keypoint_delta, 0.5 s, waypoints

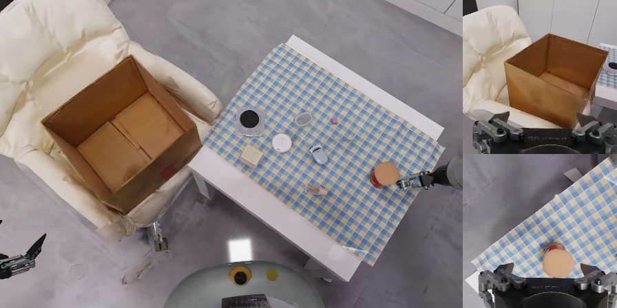R 466 928 210, -4 98 17, -96 0 -28, 103. L -446 819 79, 24 59 77, 96 -2 -28, 104. Camera 1075, 0 96 28, 100 0 0

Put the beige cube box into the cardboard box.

R508497493502499499502500500
